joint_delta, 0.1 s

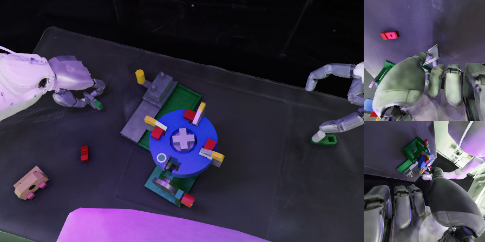R joints 121 -60 -24 87 -63 38 14, 466 -179 319, -32 56 -77, -94 -23 24, 74, tips -55 -51 202, -54 -137 203, -21 -75 99, -2 -79 92, 15 -87 82. L joints 100 -55 -44 72 -101 -8 17, 500 330 62, 2 -1 -100, 93 -36 2, 7, tips -40 89 191, -40 104 193, -20 75 102, 0 77 96, 19 83 84. Camera 187 3 796, 38 9 -92, 24 -97 0

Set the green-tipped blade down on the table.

R500500500500500500500502t500500500i500500500l500500500 L495505500491504499506493t500500500i500500500m500500500r500500500
